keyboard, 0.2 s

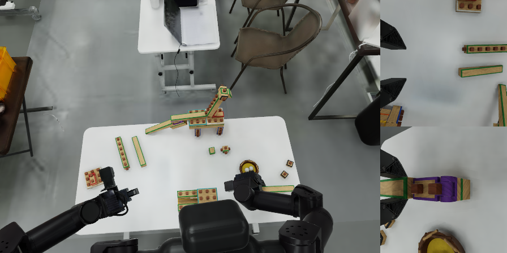R 352 1394 337, 51 86 2, -6 1 100, 31. L -285 1231 281, 7 94 33, 94 -18 31, 47. Camera 1464, -1 89 45, 100 1 0

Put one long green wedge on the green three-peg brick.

R> f2 w2 e1 x31
